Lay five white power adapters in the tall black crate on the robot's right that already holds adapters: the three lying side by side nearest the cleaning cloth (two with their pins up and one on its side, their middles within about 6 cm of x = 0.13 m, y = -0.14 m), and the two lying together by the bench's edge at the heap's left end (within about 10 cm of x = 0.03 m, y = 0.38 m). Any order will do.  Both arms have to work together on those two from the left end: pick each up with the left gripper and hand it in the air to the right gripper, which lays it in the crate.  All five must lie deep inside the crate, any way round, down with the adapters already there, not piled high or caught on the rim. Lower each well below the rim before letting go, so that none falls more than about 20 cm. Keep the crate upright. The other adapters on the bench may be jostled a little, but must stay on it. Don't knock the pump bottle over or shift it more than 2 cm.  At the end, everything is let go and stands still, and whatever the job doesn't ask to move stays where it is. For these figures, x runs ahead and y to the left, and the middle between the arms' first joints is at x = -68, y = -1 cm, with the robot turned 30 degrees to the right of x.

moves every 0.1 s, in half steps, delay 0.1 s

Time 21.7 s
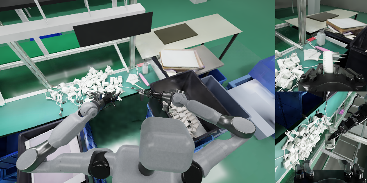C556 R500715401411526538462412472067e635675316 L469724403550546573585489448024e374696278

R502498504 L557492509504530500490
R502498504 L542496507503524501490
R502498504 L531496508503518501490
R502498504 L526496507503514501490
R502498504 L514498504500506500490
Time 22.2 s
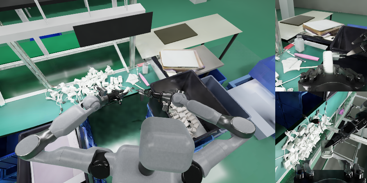C556 R500715401411526538462412472067e635675316 L483723404567544561570491429024e374683288

R502500504 L502498504
L497498504
L497496504
L499496503
L499496503
L499496503
L499496503
L499496503
L501496502
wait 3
R479500507
R459502512499500498500
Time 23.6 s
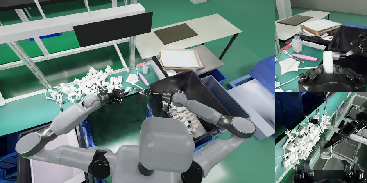C556 R499715402411526538462412472067e634675317 L484723404568544559569491428024e375681290

R439508517
R433512524
R441516522
R457514516
R475510513
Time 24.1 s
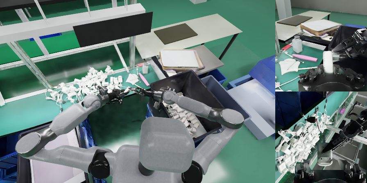C556 R486717407411526538462412472067e626675328 L484722404568544559569491428024e375681290

R483506507
R493502504500500500460
R496500500498500501460
R499500498498500501460
R499502498499500498462
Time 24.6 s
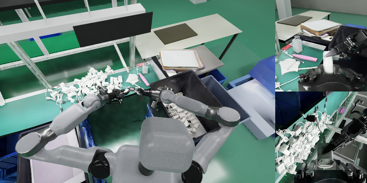C556 R483718408411526538462412472039e623675331 L484722404568544559569491428024e375681290

R499502498499500498462
R499502498500500500462
R500502500 L499500498500500500519
R500504500 L498498496500500500519
R525510509498502501490 L479488482500500500516
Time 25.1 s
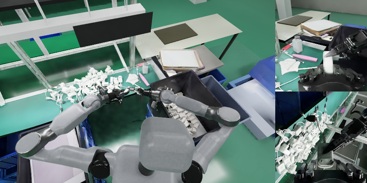C556 R483718408412526538462412472039e624676330 L484722404567544560569491428031e375682289

R548516518496504502490 L463478465500500500505
R594512511491512505490 L455478488493482490500
R622502492486516507490 L457488513484466483500
R635496481484520508490 L474510532480460483500
R630494477484518508490 L488522545479460482500
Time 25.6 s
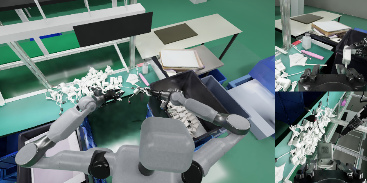C556 R508720410416526547463408485039e635678314 L473719405558543569581478446041e374689284

R629494475484518508490 L495536546477462483500
R632494480485520510490 L489540549475460484500
R629494479485520510490 L489540553475458484500
R629496479484520508490 L489538553475458484500
R628502478481522508490 L489538553475460484500
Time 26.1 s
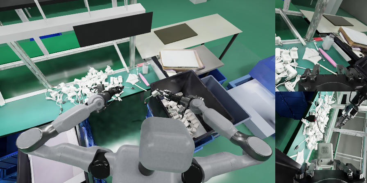C556 R540720405422527556469405503039e647683289 L471725418540549578588457482041e377675296

R630512477478524509490 L489532556475460484500
R624530473472530508490 L489532556475458484500
R621542472469534505490 L490530555478460484500
R604554466463534503490 L491528548482466487500e530508566
R595564466462534502490 L491524543485470488500e522526554
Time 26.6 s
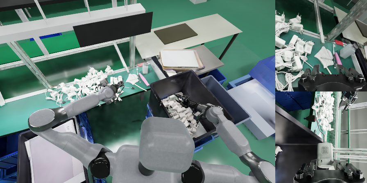C556 R574729399437540567479409534039e650690264 L468732432520560577579444524041e387664315

R576570464462534502490 L494524539483470484500
R565578466460534501490 L495522541484470486500
R548586463459532499490 L493522547483468484500
R543588466461532498490 L495526546482466482500
R537594463459532499490 L491528552479460482500
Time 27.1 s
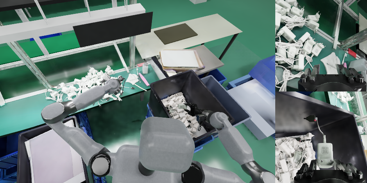C556 R594750390460565565496428569039e649693255 L465737443506570571561441553041e393675329

R532598463456532498490 L493532556478458480500
R524582469463526499490 L493530560477456478500e560562568
R521564475472520499490 L489532560477456478500
R517544484481514499490 L489530560478456480500
R508532489487508500490 L483530559476456481500
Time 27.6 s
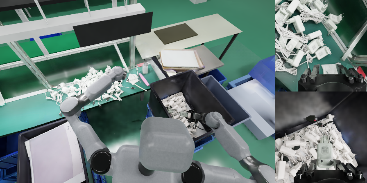C556 R602771382475583549514453587039e650691261 L463743456495583556524446581041e407688346

R503516494493504499490 L486528555479458482500
R501506497 L484528551482460482500
L487526543483466484500e584524539
R496498500 L487524536484470486500e585520537
R496498500 L492520524487478489500
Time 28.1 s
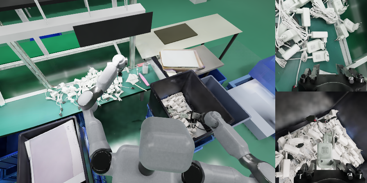C556 R603774381477586546517457589039e650690263 L460749469492592539489460591041e427692358

R496498502 L491514518492484493500
R496498502 L491506509496492497500
R496498500 L496500505e511508503
R496498502 Le503510501
R496498502 L504504498
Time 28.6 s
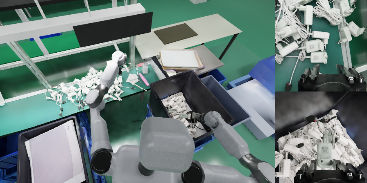C556 R603774381477586546517457589039e650690263 L459751472492594534479465591041e437693361

R496498502 L501504497
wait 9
R498528501495504503490 L496524502498502501500
R496554505487510505490 L494544505498504501500
R501582502477514503490 L493558508497504499500
R501592506477516503490 L497554511e532532506
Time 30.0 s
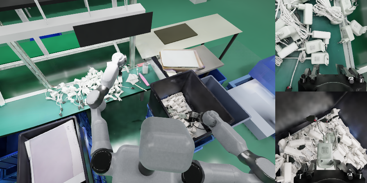C556 R602780382477588542521463590039e650689269 L458756473493594534481466592041e438696361

R503598505475518504490 L499544514e538528507
R505600504474518502490 L508540511
R507578505480514501490 L501532511
R508560503485510501490 L498528510
R509536500491508500530 L499522507
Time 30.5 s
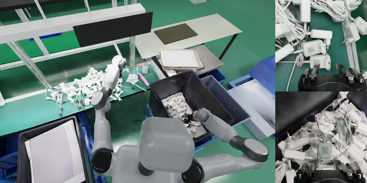C556 R600801384478593528534481592039e648687289 L458766476493594533482466592041e444701362

R506522499495504498530 L501518506
R504510498497502499526 L500512504e525498505
R504506498498502501509 L502508504e522496504
R504504495 L504502503499500498460e518494504
R503504496 L503500501498500501460e515494503
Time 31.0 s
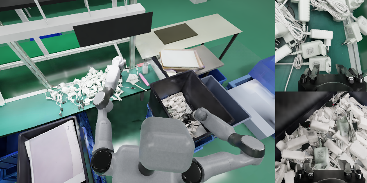C556 R601805384478594525537484592067e647688293 L457770477493594533482467592036e448701363

R503504496 L502494504500500500470
R503504496 L503496501499500498486
R503502496 L503498501501500497486
R503502496 L503498501502500499486
R503502496
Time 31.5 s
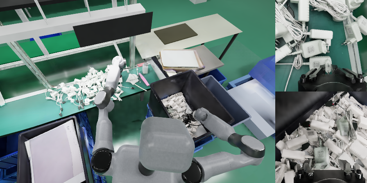C556 R601805384478594525537484591067e647688293 L457770477493594532482467593014e449700363

R501502497 Le507496501
R501502497 Le510496502
Le510496502
Le510496502
Le510494502
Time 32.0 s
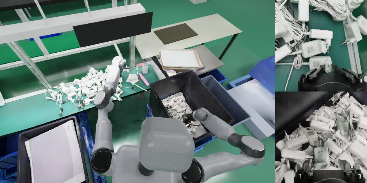C556 R601805384478594525537484591067e647688292 L457769477494594533482467593014e448701363

Le510494502
Le510496502
R496478502508492498500 L504484500e490498498
R492456506517486498500 L506468499504504498490e473498496
R478418514530478500500 L506444499508506498490
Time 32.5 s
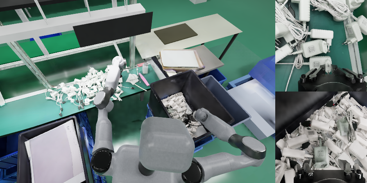C556 R601803384478594528534481592067e648688289 L458768477494594533482467593014e447701363

R470394516538472503500 L503434496509508500490
R465380519542468503500 L510420493511512499490
R465382516542468503500 L512406493513512500490
R465382516542468503500 L516398492515512499490
R470382516541468501500 L525400487515514499490
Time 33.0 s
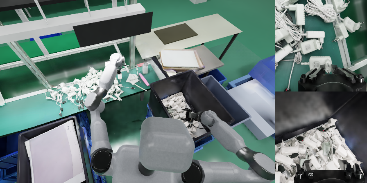C556 R594776388467580550511450586067e650688270 L459751474497592540489460591014e434699360

R469382519541468501500 L533408481515516499490
R470384520542470503500 L540414477516516496490
R468394521543470500500 L554426469516516496490e457484482
R465400523542470498500 L561432466517516498490e461484482
R458410527542470498500 L565444461516516501490
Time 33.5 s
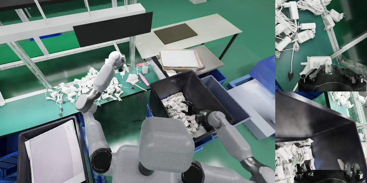C556 R586748393449558564489422562067e650691260 L468732468505586551499449586014e423697355

R456418532542472498500 L571452458515516499490
R451434532539472497500 L574462456515518499490
R450442533538474496500 L576468455515516499490
R452456534537476497496 L578468455515516499490
R450466533534476496500 L578466455515516499490
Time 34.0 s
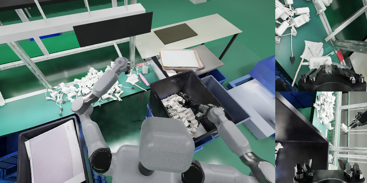C556 R573728402434534567476406524067e650689266 L486722458512579560510439578014e418697353

R451476535533478494494 L575466454515516499490
R447478537533478494500 L577466453515516499490e494494497
R444486541533478494494 L573466455514516497490e496494497
R442488544536478495495 L570466456515514499490
R432494552537478494493 L560470464512512498490
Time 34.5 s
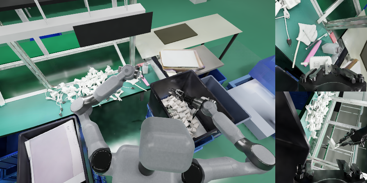C556 R556720412420515558470406483058e647685287 L505714445522570568519429567014e417698352

R426498557541478492495 L557474466511512499490
R421498560543476491493 L543478475508508498490
R423500561541476492495 L537482480508508498490
R438500553535482493495 L527484486506506499490
R454502545529486494500 L521488489506504499490
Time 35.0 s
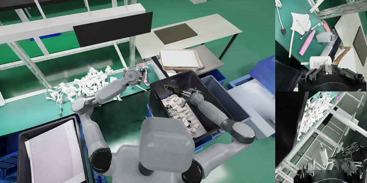C556 R536718423410502544472420447049e639685311 L515710440528566570523424561014e418698353

R472502533519490497500 L511492494
R479500525512494498500 L505496497
R494500514506498499500
R498500505 L501496502
L501496502
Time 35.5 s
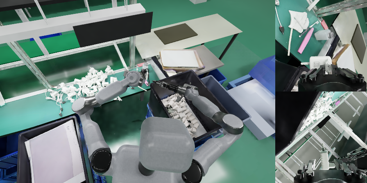C556 R530718429407499538474428435048e632687322 L517710438529564571524423559014e418698353

L501496502
hold
R480496508507500496500
R459492517514500493500
R436490525515500494500
R431490532512500496500
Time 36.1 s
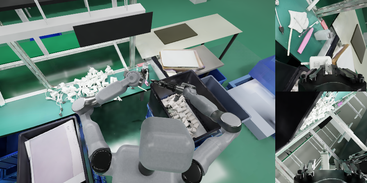C556 R524718432407499538472433431048e630687325 L517709438529564571524423559014e418698353

R441496525
R457498521
R477500517
R484500508
R497500506500502500460
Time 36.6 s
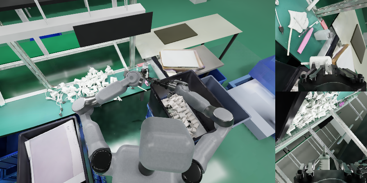C556 R512717436407499537472436428048e623687333 L517709439529564571524423559014e418698353

R499498503500500500460
R501498502500500500464
R500498500500500500477
R500498500500500500477
R500498500500500500477
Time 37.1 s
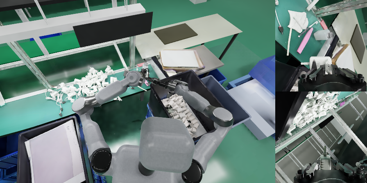C556 R512717437407500538471436429024e623687333 L517709439529564571524423559014e418698353

L499502498498500501519
R502496499 L497502499498500501519
R528496492496502502490 L474504511498498501516
R553496485492504502490 L449510520
R595494488476514506490 L415536536488484499500
R617488490461522512490 L396562543477472499500
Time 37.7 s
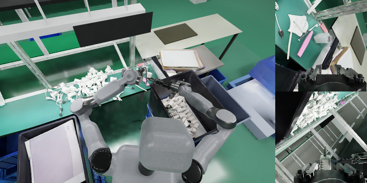C556 R520717435408501540470432433024e627686328 L510710441527565571523424561031e416698352

R630486493457524513490 L394578547470466500500
R623486489457522513490 L392582548469464501500
R622488492456524512490 L395584546470464502505
R624488491456524512490 L397578545471464502505
R615496491458524511490 L397578545471464502505
